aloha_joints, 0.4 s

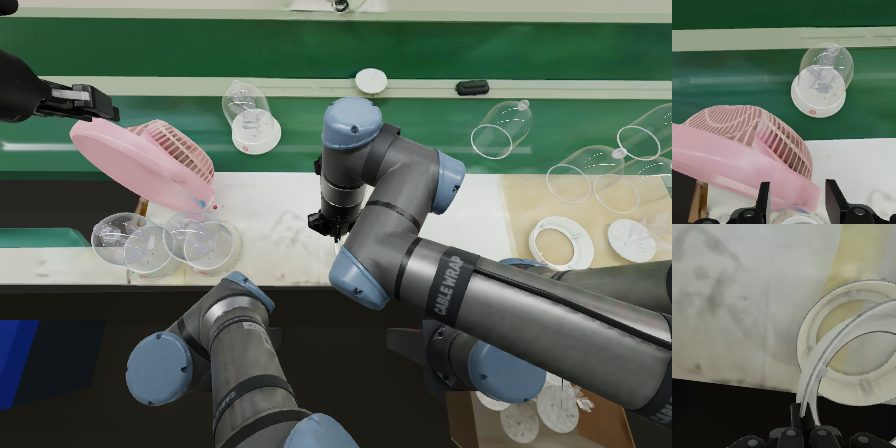R joints -29 -82 -122 -70 102 54, 256 -5 164, -21 5 -98, 11 -99 -7, 3. L joints -45 -53 -111 -86 69 42, 376 361 413, 48 -2 -88, -2 -100 1, 40. Camera 77 2 758, 33 -1 -94, 0 -100 1
[-0.778, -0.931, -1.943, -1.492, 1.212, 0.741, 0.46, -0.504, -1.433, -2.123, -1.213, 1.780, 0.939, 0.03]

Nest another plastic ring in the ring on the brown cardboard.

[-0.778, -0.931, -1.943, -1.492, 1.212, 0.741, 0.46, -0.853, -1.430, -2.127, -1.188, 1.794, 1.370, 0.00]
